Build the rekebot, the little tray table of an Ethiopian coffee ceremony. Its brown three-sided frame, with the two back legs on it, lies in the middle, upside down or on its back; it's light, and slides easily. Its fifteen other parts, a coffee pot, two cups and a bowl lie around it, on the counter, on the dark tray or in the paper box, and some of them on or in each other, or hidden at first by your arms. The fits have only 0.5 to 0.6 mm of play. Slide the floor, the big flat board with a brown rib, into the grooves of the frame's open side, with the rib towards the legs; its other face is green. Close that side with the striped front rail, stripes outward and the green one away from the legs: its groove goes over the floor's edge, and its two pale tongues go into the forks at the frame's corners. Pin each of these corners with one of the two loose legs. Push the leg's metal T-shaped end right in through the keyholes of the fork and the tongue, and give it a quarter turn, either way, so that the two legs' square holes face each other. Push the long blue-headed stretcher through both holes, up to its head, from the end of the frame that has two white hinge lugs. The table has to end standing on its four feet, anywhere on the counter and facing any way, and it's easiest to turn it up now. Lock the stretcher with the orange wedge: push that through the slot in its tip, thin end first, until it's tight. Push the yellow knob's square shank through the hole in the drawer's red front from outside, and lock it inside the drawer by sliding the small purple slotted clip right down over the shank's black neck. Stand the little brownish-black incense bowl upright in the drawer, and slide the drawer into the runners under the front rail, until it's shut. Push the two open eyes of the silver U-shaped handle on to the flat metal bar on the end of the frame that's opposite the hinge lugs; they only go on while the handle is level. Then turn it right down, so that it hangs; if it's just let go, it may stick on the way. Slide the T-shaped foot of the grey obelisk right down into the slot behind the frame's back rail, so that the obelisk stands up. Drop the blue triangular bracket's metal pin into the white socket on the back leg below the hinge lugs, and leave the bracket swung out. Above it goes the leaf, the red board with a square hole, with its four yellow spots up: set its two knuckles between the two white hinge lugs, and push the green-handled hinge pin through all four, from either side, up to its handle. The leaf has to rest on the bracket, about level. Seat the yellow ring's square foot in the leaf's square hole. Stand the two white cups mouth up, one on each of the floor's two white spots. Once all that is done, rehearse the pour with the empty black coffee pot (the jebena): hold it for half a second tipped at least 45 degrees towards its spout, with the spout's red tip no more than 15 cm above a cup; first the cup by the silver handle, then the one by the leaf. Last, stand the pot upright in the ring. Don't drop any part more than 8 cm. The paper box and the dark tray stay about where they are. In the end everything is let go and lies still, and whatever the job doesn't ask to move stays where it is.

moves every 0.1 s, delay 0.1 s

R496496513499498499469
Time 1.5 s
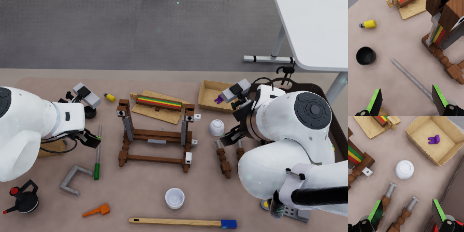C551 R545662373484586548582485555088e587551249 L434664372519588543579512440087e384549255

R492491526498497497469
R488493536497496497470
R488498535497496496481
R488501532497496496491
R487500533497495496500
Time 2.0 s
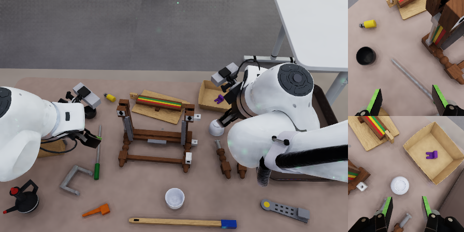C551 R539660388486589543577483561056e584553262 L434664372519588543579512440087e384549255

R486500533496495496500
R486501533496495496500
R491500521498497498500
R490501519498496498500
R486502522496494496500
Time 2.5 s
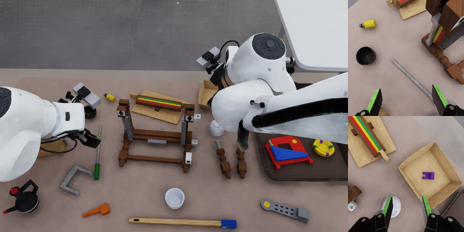C551 R534660401487592538571482568056e580556275 L434664372519588543579512440087e384549255

R480502533495493495500
R488502523497496497500
R488502517497495497500
R483501518495492495500
R475503528493491495500
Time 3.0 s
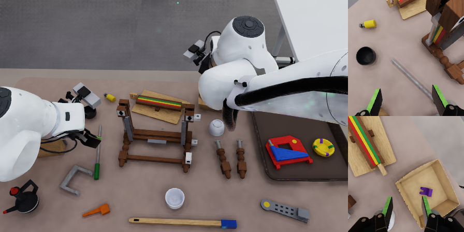C551 R527661412490595531561482577056e575562287 L434664372519588543579512440087e384549255

R473506527493490495500
R473505521493489494500
R478501513494492495500
R475503506493491495500
R472505500492487495500
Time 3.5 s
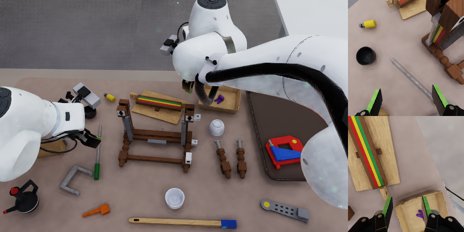C551 R514663422494598517545487588056e568575303 L434664372519588543579512440087e384549255

R478502500494492497500
R484502495496494497500
R489503488495493497500
R482503485495493497500
R485504491496494498500
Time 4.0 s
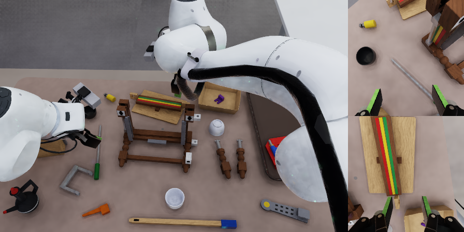C551 R503665418498600506529495595056e563583308 L434664372519588543579512440087e384549255

R493506494497496499500
R496505494
R496505494499499500500
R496505495
R497504496499498500500
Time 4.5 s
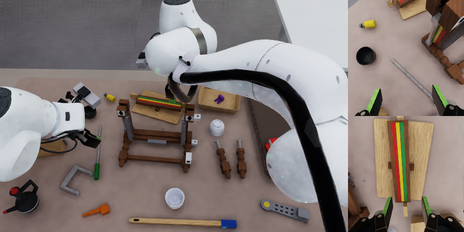C551 R499668414500600501524499597056e560586309 L434664372519588543579512440087e384549255

R497504496
R497505495499499499500
R497504496
R499502499
hold
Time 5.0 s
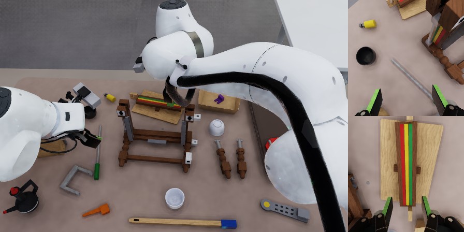C551 R497670412500600500522500598056e560586309 L434664372519588543579512440087e384549255

hold
hold
hold
R500507500
R500513500
R501515501500501501500
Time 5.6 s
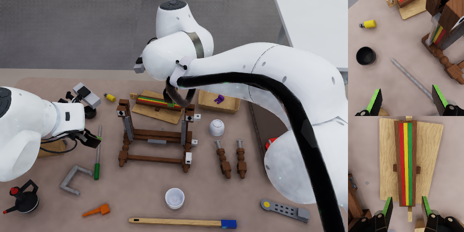C551 R498672412501600500522500598056e560586310 L434664372519588543579512440087e384549255

R501510501
R501506500
R499506499
R499507499
R499508500
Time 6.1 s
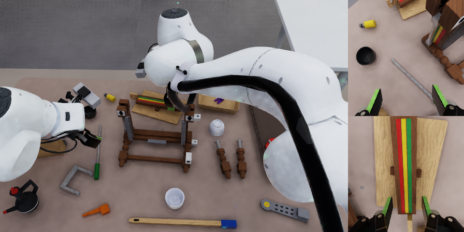C551 R498677412500600500523500597056e560587310 L434664372519588543579512440087e384549255

R500507500
R500504500500500501460
R500501500500500500460
R500500500500500500460
R500500499500500500460
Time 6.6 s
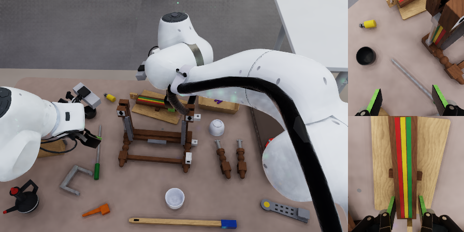C551 R498679412500600500523500597040e560588311 L434664372519588543579512440087e383549255

R500500500500500500464
R500500500500500500464
R500485497500500500464 L497488499499499500500
R499471494 L493476498498499500500
R498454485500498500490 L486462496496498500500
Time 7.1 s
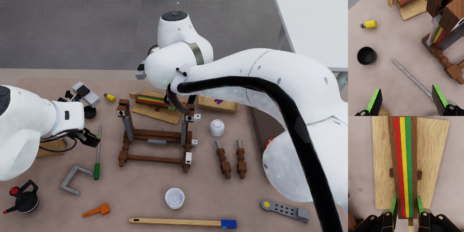C551 R498676412500600500523500597036e560586310 L433662372519588543580512441087e383549253

R497451480 L483459495495497500500
R497452476500497500490 L482457495494497500500
R497454475500496500490 L482457495494496501500
R496456471499496500490 L480457495494496501500
R495458468499496500490 L479458494494496501500
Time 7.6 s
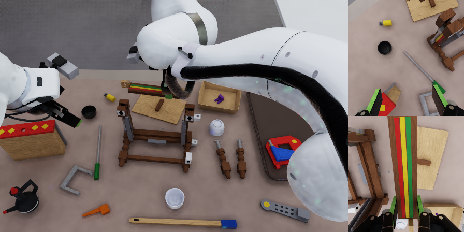C551 R495651401500600501517499598036e563575300 L424640370516592536583507445087e376551238

R495469468500495500490 L481476495494497501500
R495479468500496500490 L483492496495497501500
R496485469500496500490 L486503498496497501500
R497491483 L491500499498498500500
R497496480500497500490 L497498499
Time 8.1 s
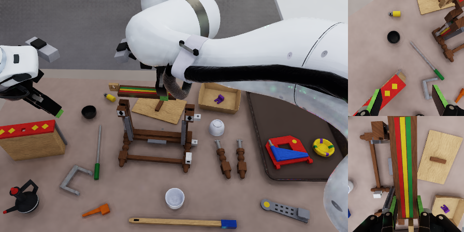C551 R492636386500600501510499600036e566565289 L416631369513595529586504450087e375552235

R496502473499496500490
R493500462500495500490
R497498476
R498507481500498501490
R497515478499497501490
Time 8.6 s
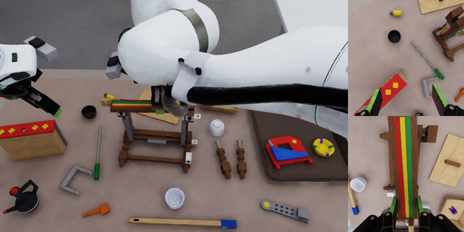C551 R490636373500600500503500600036e568560280 L415631368513595529586504450087e375552234

R494516467500495500490
R497506478501497500490
R498511483501498500490
R498520481500497501490
R494526471500496501490
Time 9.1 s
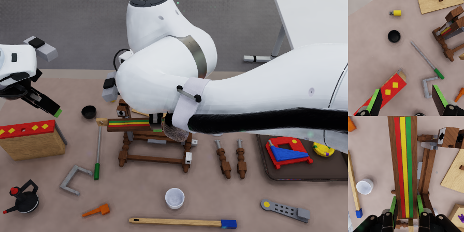C551 R488644362501600500497500600036e570558275 L415631368513595529586503450087e375552234

R497512482
R499513487500499500490
R498521484500498500490
R495530476500496500490
R497517486
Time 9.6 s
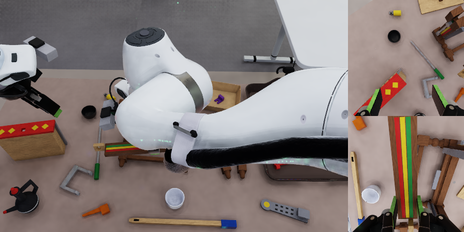C551 R485655351501600500492500600036e570556271 L415631368513595529586503450087e375552234

R500514490
R499522487500498500490
R496532480
R497519489
R499514495501499500490
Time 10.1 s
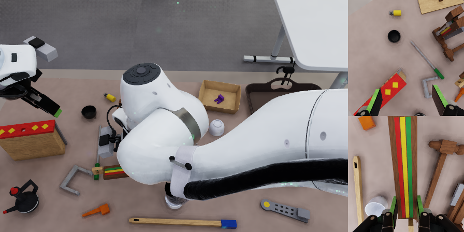C551 R484667343501600500488500599036e569556270 L415631368513595529586503450087e375552234

R499515494
R498520490500498500490
R498516493
R499508497
R499507498
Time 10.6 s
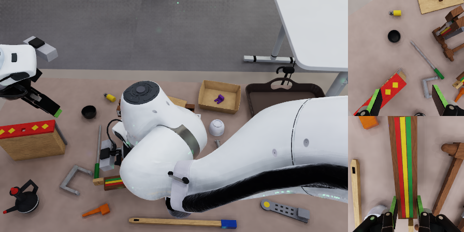C551 R483674340501600500486500599036e568557272 L415631368513595529586503450087e375552234

R499508498
R499509499
R499508499
R499507499
R499507498
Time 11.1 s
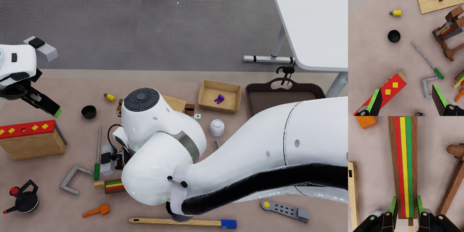C551 R483678339501600500486500599036e567558273 L415631368513595529586503450087e375552234

R499505499
R499502499
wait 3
R500503500
R500506500
R500508500501501500490
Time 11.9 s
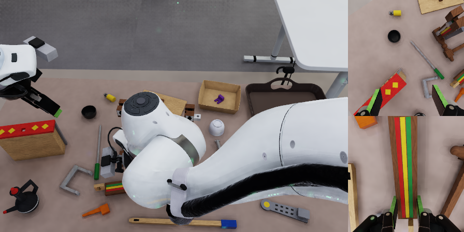C551 R483680338501600500486500599036e567558273 L415631368513595529586503450087e375552234

R500508501
R500507500
R500504500
R500502501
hold
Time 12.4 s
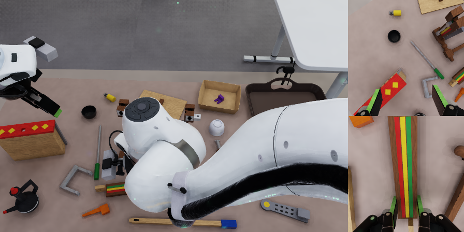C551 R483683338501600501487499599036e566559274 L415631368513595529586503450087e375552234

hold
R500501500500500500516
R500501500500500500516
R500501500500500500516
R500500500500500500511
hold
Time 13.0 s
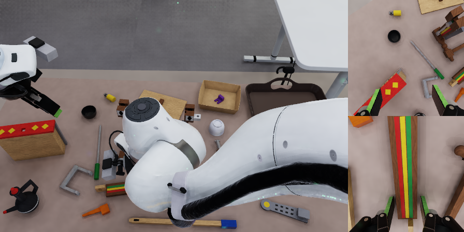C551 R483683338501600501487499599051e566559274 L415631368513595529586503450087e375552234

hold
hold
R500490500 L510494507498499501460
R500480500 L519488513497499501460
R505470499499502500500 L529490521496498501460
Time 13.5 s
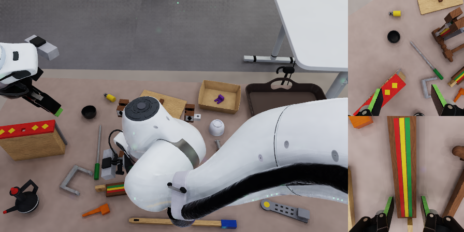C551 R483681339501600501487499599052e567558273 L417629369512595528587503450079e375551236

R509468498499504500500 L529498522495497501460
R510471500499504500500 L527502520496498501469
R513472500500505500500 L527502519496498501479
R515471500499507500500 L528504519496497501488
R518470500500508500500 L528507520496498502500
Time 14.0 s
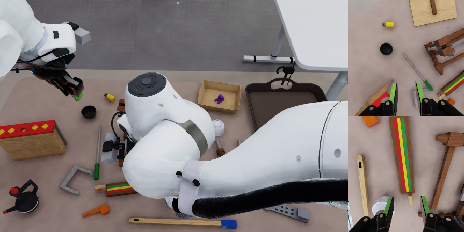C551 R487665339501600501495499600052e572555265 L432629379510597521588501453034e383549253

R517469500499508500500 L528509521496498502500
R516470500499508500500 L526510520496497502500
R516470500499507500500 L526510520496498501500
R516470500500507500500 L527512520497498502500
R517470499500508500500 L526513520497497502500
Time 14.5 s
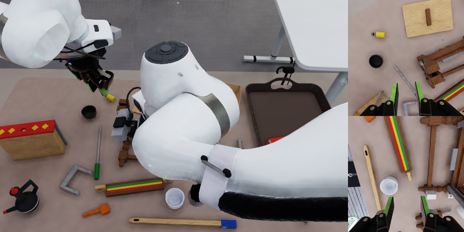C551 R497647340501600501512499599052e579552255 L448635389507599514590500457033e392551272

R517470500500508500500 L526513519496498502500
R518471500499508500500 L525515519496498501500
R519472500499509500500 L525516520497498501500
R519473501499509501500 L525517518497498502500
R519484500500509501500 L524518517497498502500
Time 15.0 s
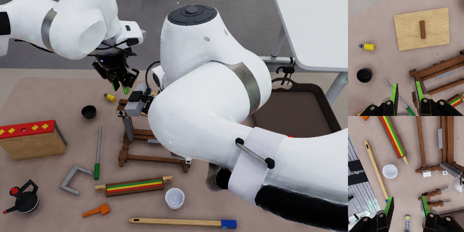C551 R505633340500600501526499596052e583552248 L460643397504600509591500459033e399557287

R519497500500509500500 L523518518497498502500
R519504500500509499500 L523519518497498501500
R510501501500505500500 L523521517497498502500
R503499500 L522522517497498502500
L521523516497498501500
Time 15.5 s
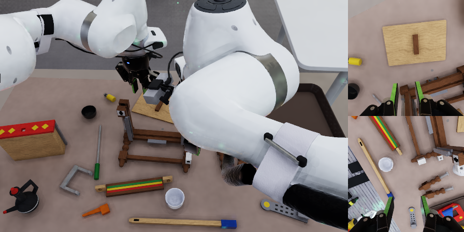C551 R513631341500600501539499592052e586552244 L473654405501600503593500462033e408568301

L518522515497498501500
L515520513498498501500
L513517510
L510514508499499501500
L504508505
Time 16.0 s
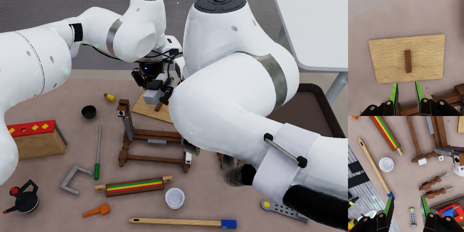C551 R513631340500600501539499592052e586552243 L481664410500600499593500464033e415580310

L503507505
L503508503
L503510503
L503509504
L502507504500499500500
